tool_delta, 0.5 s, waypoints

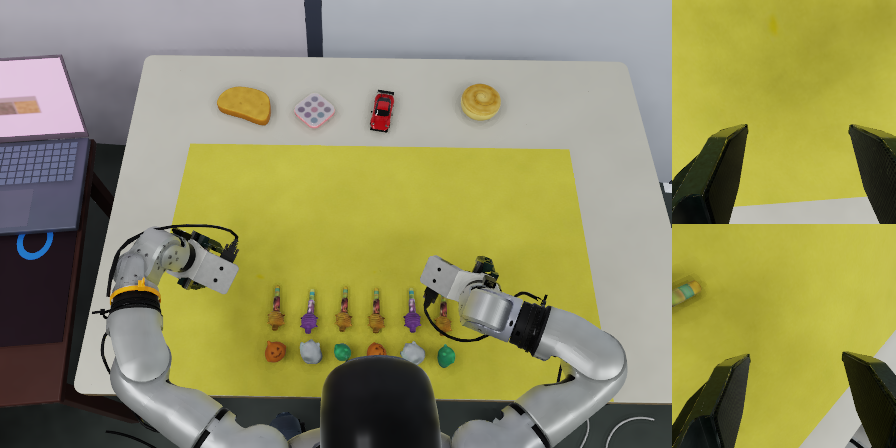R 244 885 321, 20 78 59, 33 -63 71, 53. L -214 883 336, 25 95 20, -44 29 -85, 54. Camera 972, 0 90 43, 100 0 0

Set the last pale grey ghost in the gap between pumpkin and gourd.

R475523516495491506501 L500500500500500500501
